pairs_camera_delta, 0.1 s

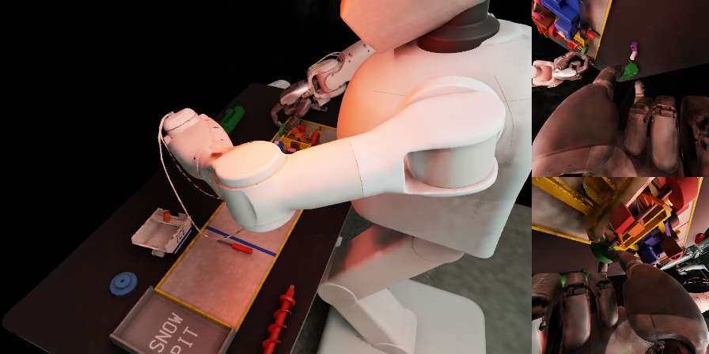R 58 -171 1200, -23 90 38, 86 37 -34, 9, tips -47 -84 192, -45 -101 194, -28 -77 96, -8 -81 90, 9 -89 81. L -174 -110 1029, 28 36 89, -82 -39 41, 31, tips -54 73 195, -52 113 196, -29 79 95, -10 81 92, 9 87 82. Camera 765, 0 -73 -68

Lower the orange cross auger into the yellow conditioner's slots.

R: position x=+0 y=+2 z=+2 rotation rx=-0.1 ry=-0.1 rz=+0.0 grip=-9 thumb thumb_x=+0 thumb_y=+0 thumb_z=+0 index index_x=+0 index_y=+0 index_z=+0 | L: position x=+0 y=+0 z=+0 rotation rx=+0.0 ry=+0.0 rz=-0.1 grip=+2 thumb thumb_x=+0 thumb_y=+0 thumb_z=+0 index index_x=+0 index_y=+0 index_z=+0 ring ring_x=+0 ring_y=+0 ring_z=+0 little little_x=+0 little_y=+0 little_z=+0
